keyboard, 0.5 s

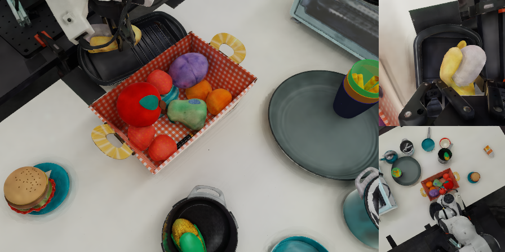R -158 491 483, -13 97 21, -53 -25 81, 61. Camera 563, 1 88 47, 100 -1 0

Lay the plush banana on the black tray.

> f15 x39
